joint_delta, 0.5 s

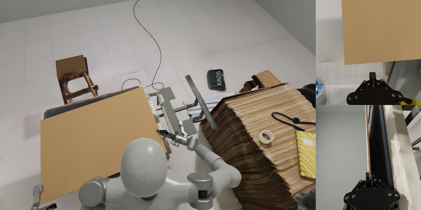R joints 29 41 -68 -68 118 29 40, 437 -54 50, 39 92 -5, 2 -6 -100, 5. L joints 68 12 -66 -102 -13 39 -54, -33 584 21, 32 11 -94, 33 -94 0, 0. Camera -98 -23 1304, 52 -2 -86, -1 -100 2

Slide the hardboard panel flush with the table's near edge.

R500500500500500500500495 L467516525525510502519500
